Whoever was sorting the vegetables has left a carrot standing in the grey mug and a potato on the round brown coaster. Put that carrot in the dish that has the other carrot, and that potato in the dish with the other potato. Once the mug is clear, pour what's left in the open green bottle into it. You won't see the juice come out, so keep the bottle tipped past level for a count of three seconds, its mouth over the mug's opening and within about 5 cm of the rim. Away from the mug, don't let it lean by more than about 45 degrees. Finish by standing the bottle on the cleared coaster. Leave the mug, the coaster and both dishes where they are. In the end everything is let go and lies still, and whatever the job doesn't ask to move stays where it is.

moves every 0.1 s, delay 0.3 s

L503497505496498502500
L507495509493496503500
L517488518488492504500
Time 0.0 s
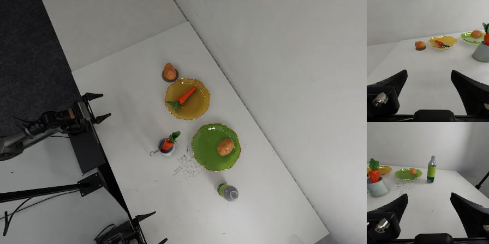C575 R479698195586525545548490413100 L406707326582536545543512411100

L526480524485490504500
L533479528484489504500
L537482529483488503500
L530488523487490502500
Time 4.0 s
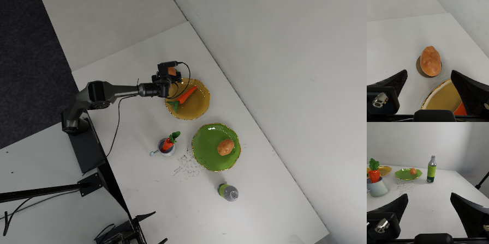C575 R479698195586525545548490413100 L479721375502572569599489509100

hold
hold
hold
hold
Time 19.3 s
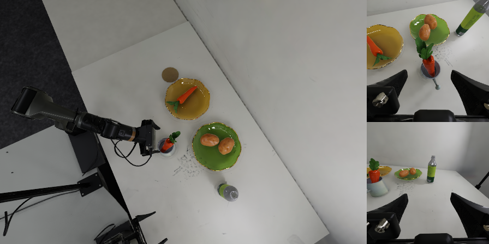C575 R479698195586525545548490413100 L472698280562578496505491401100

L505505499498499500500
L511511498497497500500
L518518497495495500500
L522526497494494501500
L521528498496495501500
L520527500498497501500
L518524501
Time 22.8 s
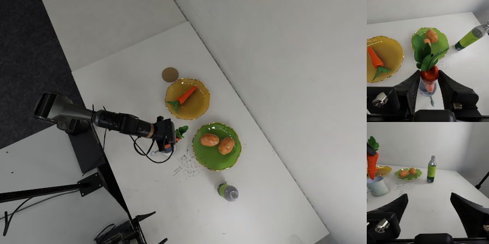C575 R479698195586525545548490413100 L491688282562578496512486402039

hold
hold
hold
hold
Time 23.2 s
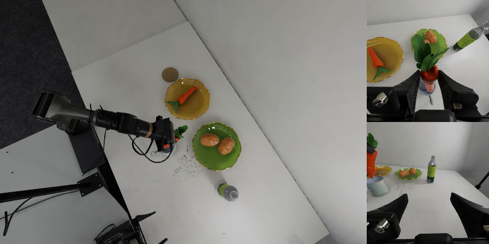C575 R479698195586525545548490413100 L491686282563577496512485402039

hold
L501500503503503502490
L502499506506506503490
L504499511510511504490
L506503515514514505490
L507507518516517505490
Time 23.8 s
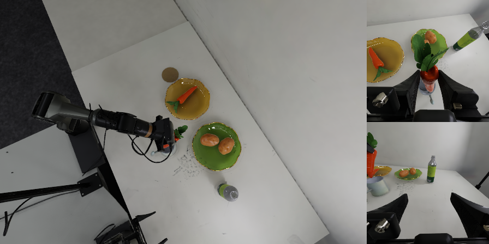C575 R479698195586525545548490413100 L490685282563578496510486402039

L508510519517518505490
L509511519517518505490
L509513520517518505490
L510515521516518504490
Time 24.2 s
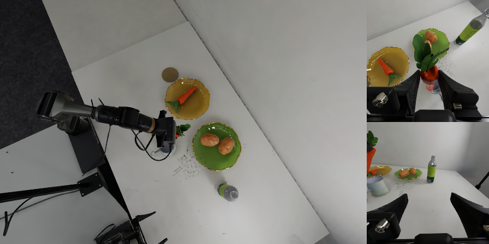C575 R479698195586525545548490413100 L492683287559580497494500400039

L510516522516519504490
L511518522516519504490
L511518522516519505490
L511520523516519505490
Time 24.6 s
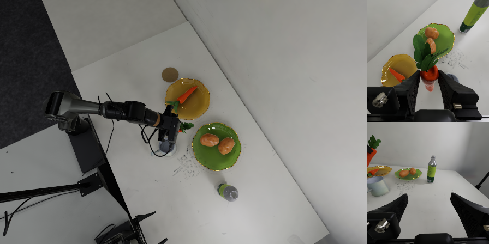C575 R479698195586525545548490413100 L494686293556583499473517405039

L511521523516519505490
L511522524516519505490
L511522524515519505490
L511522524515519505490
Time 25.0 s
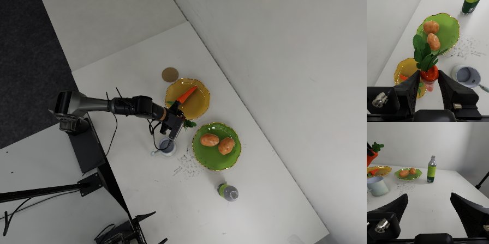C575 R479698195586525545548490413100 L498690301553585502452532418039

L511523524515519505490
L510523524516519505490
L510524524516519505490
L510523524516519505490
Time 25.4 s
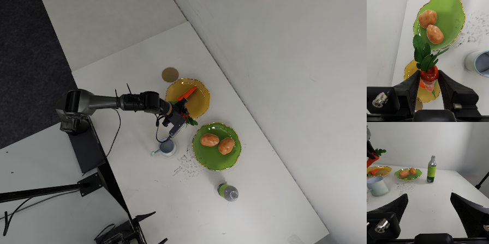C575 R479698195586525545548490413100 L501696309550586505434541437039

L510523524516519505490
L509523525517519505490
L509523524517519505490
L509524524517519505490
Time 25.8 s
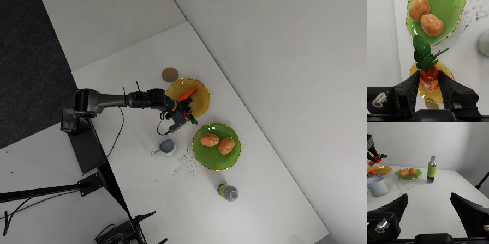C575 R479698195586525545548490413100 L505701316548587507421547460039

L510524523516519504490
L510525523516519504490
L510525522516519504490
L509528522516519505490
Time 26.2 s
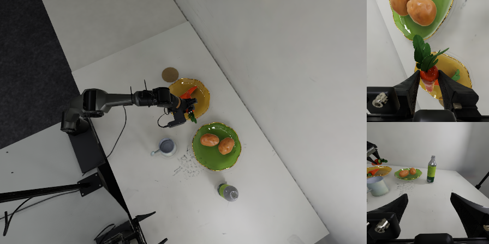C575 R479698195586525545548490413100 L507708322546588511413547487039

L507530520515519506490
L505523515511513505490
L503522511507509504490
L503520509505506502490
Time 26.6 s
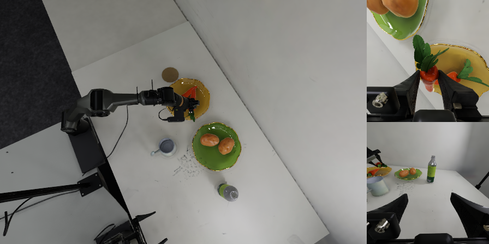C575 R479698195586525545548490413100 L510715329544588515411543513039

L503520508504505502490
L502521507504504502490
L499520506503503503490
L499518505502501502490
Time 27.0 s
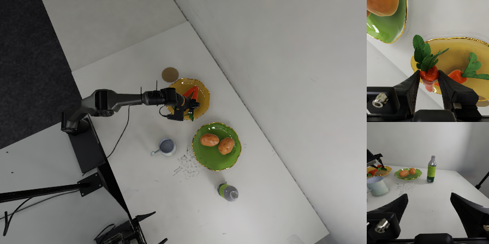C575 R479698195586525545548490413100 L511720331543589516412538527039

L499518505
L499518504
L499519504
L498517504
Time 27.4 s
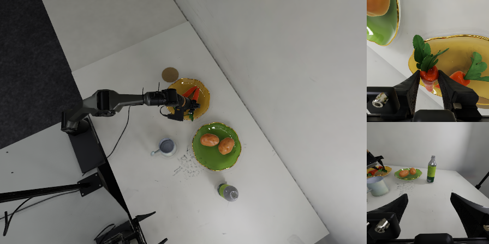C575 R479698195586525545548490413100 L511723332543589516412537530039

L497516504501500502529
L497515504501500503529
L496514504501500503524
L497512504501500503505
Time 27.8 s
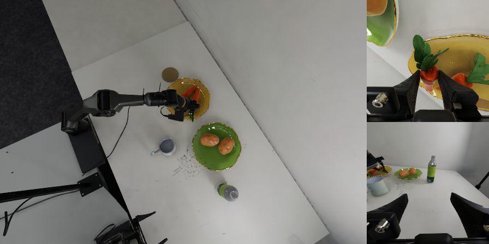C575 R479698195586525545548490413100 L512725332544588516413538530041

L497510504
L498509504
L498505502
L499502501
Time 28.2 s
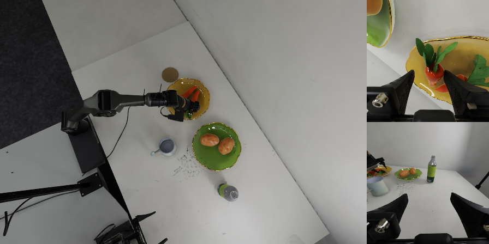C575 R479698195586525545548490413100 L512727332543589517412537531066

hold
hold
hold
R506499502500500501500 L497491498
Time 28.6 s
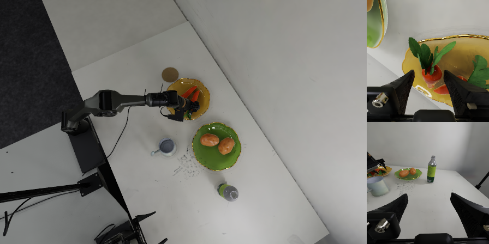C575 R479698195586525545548490413100 L511729333542589517412535531066

R513498505500501502500 L494482497
R523497509500501503500 L488470497499497497500
R529495512500501502500 L483459496497495494500
R525493510 L486464496497494494500
R529491511501501499500 L483466499495491491534
R534493513 L477469501493489489534
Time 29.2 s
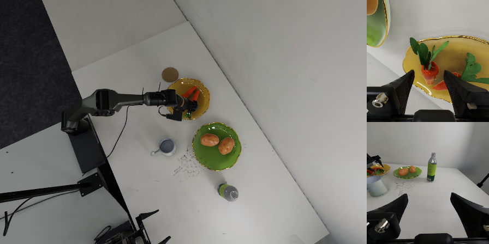C575 R483700197585530544548491413100 L508724333541590517411535530066

R533493513501501499500 L476472502493489489520
R536493515502500498500 L474473503493488488500
R539497515502500498500 L471475503492488488500
R542499516503500499500 L468476503491487487500
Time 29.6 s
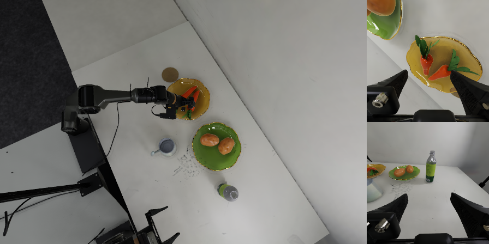C575 R492700200585533542547492412100 L500715333545588518411541521099

R543500517504499498500 L466477504491487487500
R543502516504498497500 L465479505492487487500
R543503516504498497500 L465480505492487487500
R531501513504498497500 L476484503494491490500
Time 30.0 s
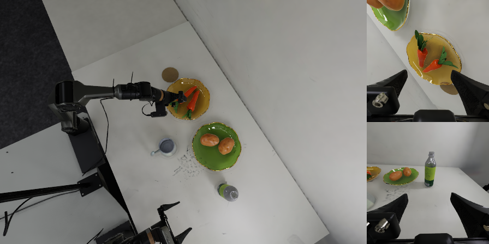C575 R505701205585533541546494411100 L489708334551584518414551507100

R532502513504498497500 L476485503494491490500
R535505513504498497500 L471484504494490489500
R540507515504497497500 L464483505493488488500
R530504512504497497500 L475486504494490490500
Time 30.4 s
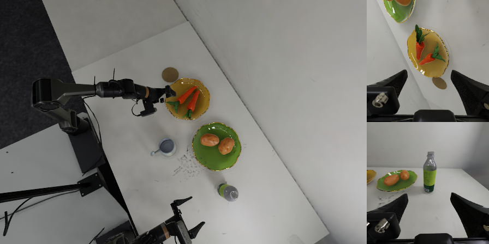C575 R517703209584532543547496412100 L478703336557580520419559494100

R527503512504497497500 L475486504494490489500
R527505513504498497500 L470486504494489488500
R531506514504498497500 L463484505493487487500
R521503510503498497500 L461483506493486487500
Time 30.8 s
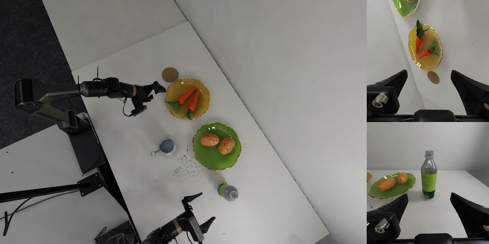C575 R528706213584529546548498413100 L467700337561576522426565483100

R511500507503498498500 L461483506494486486500
R504498503 L462485505494486486500
R502498502 L462486505494486486500
R502498502 L461486505494486486500
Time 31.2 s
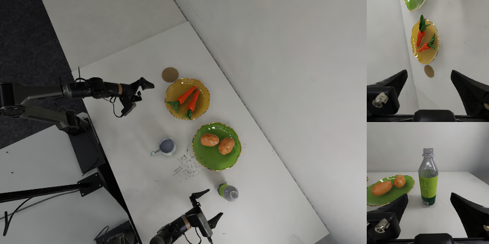C575 R536709216584526548550500413100 L454696339566570526436571471100

R502498502 L463486505495486486500
R501498501 L464487505496487487500
L467488505496487487500
L471489504496488488500
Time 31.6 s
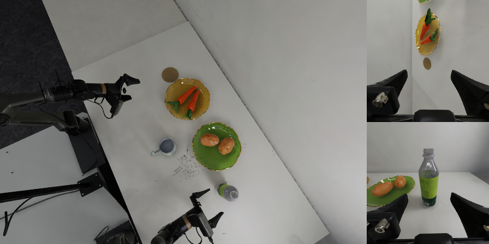C575 R536708217584525549550501414100 L441692340570563533450576459100

L477491503497490490500
L481493502497492492500
L484495501497493493500
L487496500497494494500
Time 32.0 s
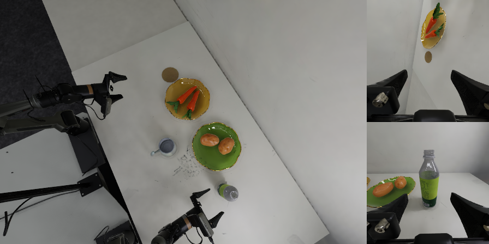C575 R536708217584524549551501414100 L430689342572556541464580452100

L489497500498495495500
L490498500498495495500
L491498500498496495500
L491498500498496496500
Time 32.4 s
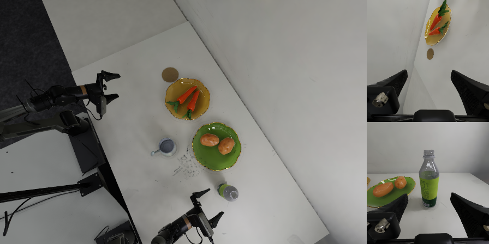C575 R536708217584524549551501414100 L425688342572553545473581449100

L492498500498496496500
L495499500498497497500
L497499500498498497500
hold
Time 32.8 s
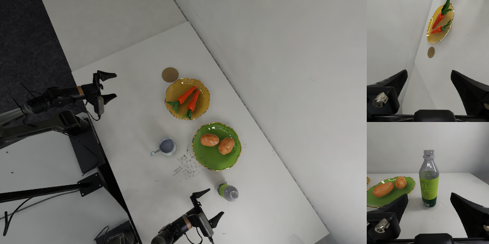C575 R536708217584524549551501414100 L422687343572551547477582447100

hold
hold
hold
hold
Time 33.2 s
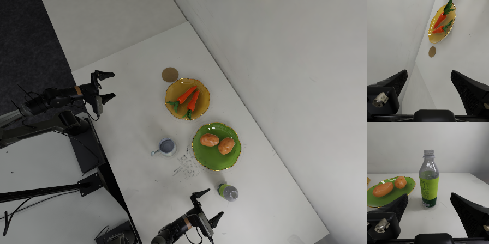C575 R536708217584524549551501414100 L420686343572549548480582447100

hold
hold
hold
hold
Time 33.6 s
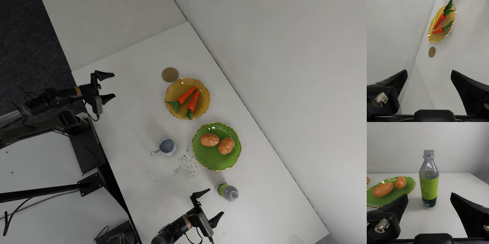C575 R536708217584524549551501414100 L420686342573549548480582446100

R508501504
R516502508
R525504514499501500500
R530508517
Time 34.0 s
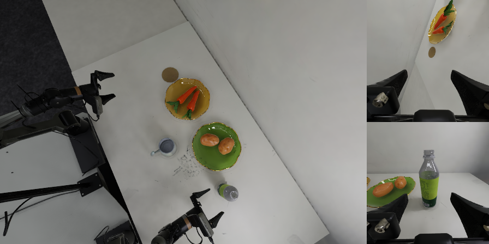C575 R537708217584524549551501414100 L420686342573549548481582446100

R530510518
R529511516
R524510513
R520509511
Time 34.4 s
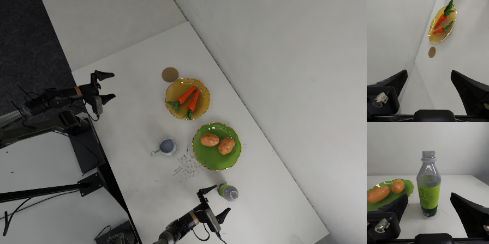C575 R545708221584523550551500414100 L420686342573549548481582446100

R511507507499501501460
R505505504499501501460
R501504501499501501460
R500503500499501501460
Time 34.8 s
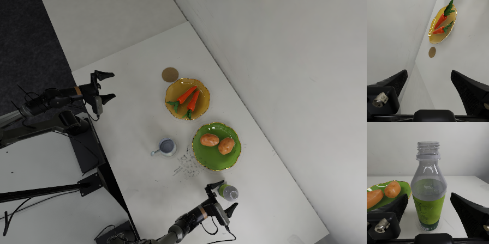C575 R553710226584523549550500414093 L420686342573549548481582446100

R500503500499500501460
R500502500499500501460
R500502500499500501460
R498494501
